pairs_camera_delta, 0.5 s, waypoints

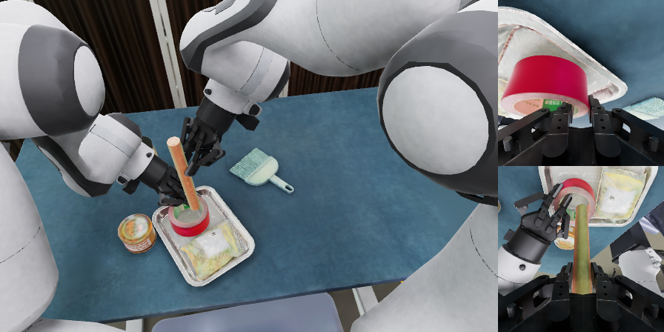R -131 -4 733, -50 79 35, 58 61 -54, 24. L -150 86 903, 70 57 43, 20 -74 64, 19. Camera 790, -3 -65 -76

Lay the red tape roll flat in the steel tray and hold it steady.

R: position x=-14 y=-2 z=+7 rotation rx=-1.0 ry=-0.6 rz=+1.8 grip=-24 | L: position x=+4 y=-2 z=+5 rotation rx=+0.8 ry=+0.9 rz=-0.2 grip=-19
